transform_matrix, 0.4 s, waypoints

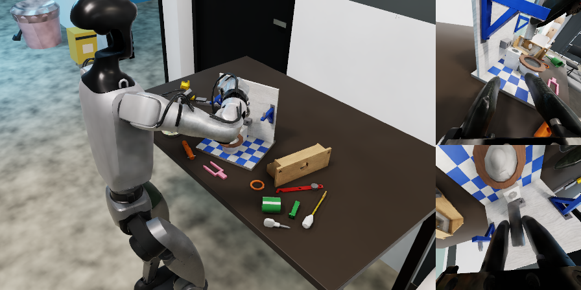R 369 -41 144, 55 30 -78, -22 95 22, 21. L 310 77 61, 62 -75 -23, -68 -66 33, 40. Camera -293 -829 783, 47 65 -60, 81 -58 0
right matrix: -0.809 -0.215 0.548 0.369 -0.047 0.951 0.304 -0.041 -0.587 0.220 -0.779 0.144; gripper: 0.021
left matrix: 0.397 -0.679 0.618 0.310 0.049 -0.657 -0.752 0.077 0.917 0.329 -0.227 0.061; gripper: 0.040

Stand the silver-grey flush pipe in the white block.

right matrix: -0.701 -0.373 0.608 0.378 -0.291 0.928 0.233 -0.020 -0.651 -0.014 -0.759 0.121; gripper: 0.000
left matrix: 0.397 -0.674 0.623 0.311 0.051 -0.662 -0.748 0.080 0.916 0.329 -0.228 0.061
